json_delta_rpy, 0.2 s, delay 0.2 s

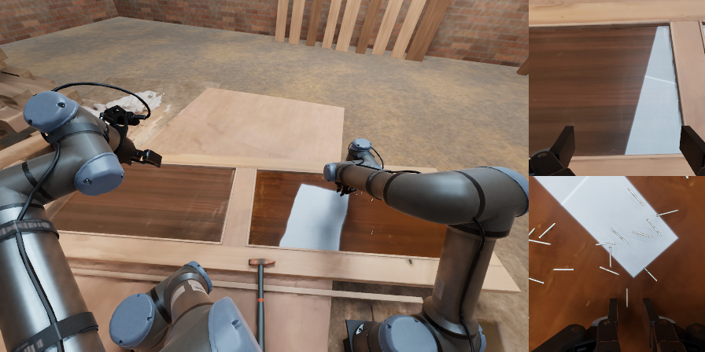R 638 -350 24, 0 0 -100, -87 -50 0, 23. L 373 412 410, 50 -1 -87, -2 -100 -1, 87. Camera -99 18 882, 69 3 -72, 6 -100 2

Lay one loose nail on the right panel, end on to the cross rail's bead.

{"right": {"grip": 0.14}}
